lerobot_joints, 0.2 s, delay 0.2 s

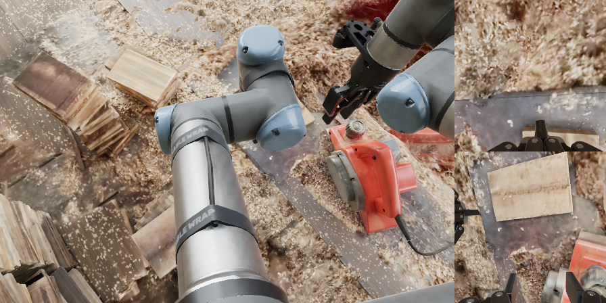R joints -57 -109 -95 -68 111 12, 519 20 140, -21 29 -93, 32 -88 -35, 53. L joints -83 -105 -110 -60 88 -111, 517 185 56, -9 -5 -99, 88 46 -10, 0. Camera 194 281 811, 37 -3 -93, -9 -100 0
{"right_j1.pos": -56.9, "right_j2.pos": -109.0, "right_j3.pos": -94.5, "right_j4.pos": -67.6, "right_j5.pos": 110.9, "right_j6.pos": 11.5, "right_grip.pos": 60, "left_j1.pos": -83.0, "left_j2.pos": -105.1, "left_j3.pos": -110.2, "left_j4.pos": -60.3, "left_j5.pos": 87.7, "left_j6.pos": -111.4, "left_grip.pos": 0}

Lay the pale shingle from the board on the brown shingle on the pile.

{"right_j1.pos": -64.5, "right_j2.pos": -125.6, "right_j3.pos": -86.4, "right_j4.pos": -60.1, "right_j5.pos": 125.2, "right_j6.pos": -3.5, "right_grip.pos": 59, "left_j1.pos": -83.0, "left_j2.pos": -105.1, "left_j3.pos": -110.2, "left_j4.pos": -60.3, "left_j5.pos": 87.7, "left_j6.pos": -111.4, "left_grip.pos": 0}
